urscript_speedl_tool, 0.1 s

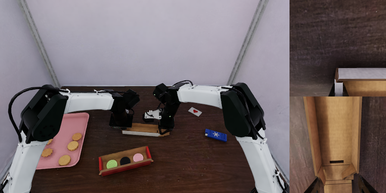R 85 634 517, -20 98 3, 8 -1 100, 53. L -107 641 527, 0 96 27, 100 2 -7, 8. Camera 665, 0 64 77, 100 0 0

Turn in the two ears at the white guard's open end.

speedl(in_tool([0.010, -0.005, 0.004, 0.02, 0.02, -0.01]), a=5) # right
rq_move(168) # right
speedl(in_tool([0.000, 0.000, 0.000, 0.00, 0.00, 0.00]), a=5) # left
rq_move(255) # left
